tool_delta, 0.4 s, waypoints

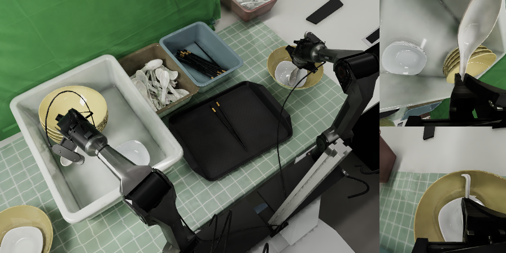R 440 998 880, 27 83 48, 70 18 -69, 3. L -326 870 492, -21 89 40, -86 -36 35, 13. Camera 1073, 0 86 51, 100 0 0

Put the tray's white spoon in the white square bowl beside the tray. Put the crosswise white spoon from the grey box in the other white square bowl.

R491503510499499498522 L567517485499502473487
